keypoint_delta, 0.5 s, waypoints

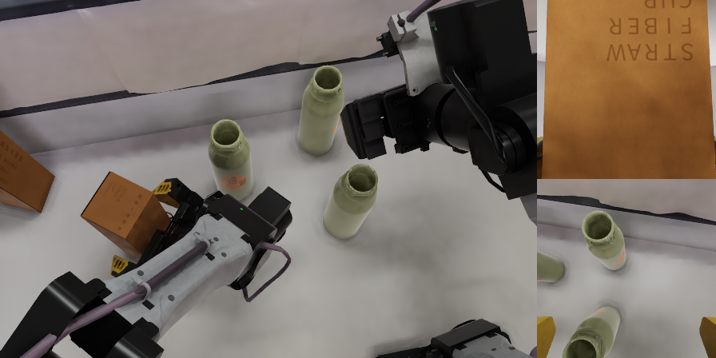R 148 527 278, -20 83 52, 94 0 35, 93. L -178 708 183, -78 50 37, -43 -1 -90, 93. Camera 802, 0 94 34, 100 0 0

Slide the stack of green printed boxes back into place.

R500500500496500498504500501 L534471490503506491503505501
